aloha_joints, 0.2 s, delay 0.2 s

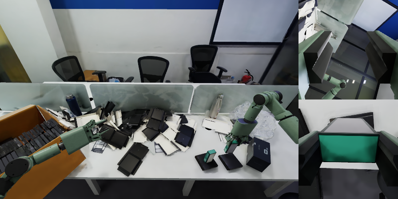R joints 132 -49 -101 -76 53 111 15, 587 -510 150, 1 0 -100, 3 -100 0, 46. L joints 91 86 -85 -112 -63 30 -72, 584 241 305, 69 -72 -8, 38 27 89, 35. Torso joints 666. Base. Camera 99 -1 821, 82 0 -58, 1 -100 0
[1.595, 1.498, -1.490, -1.962, -1.100, 0.529, -1.250, 0.46, 2.303, -0.849, -1.765, -1.320, 0.925, 1.932, 0.262, 0.61, 0.666, 0.000, 0.000, 0.000]

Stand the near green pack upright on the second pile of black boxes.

[1.595, 1.498, -1.490, -1.962, -1.100, 0.529, -1.250, 0.48, 2.216, -0.832, -1.741, -1.388, 0.943, 1.912, 0.285, 0.57, 0.666, 0.000, 0.000, 0.000]
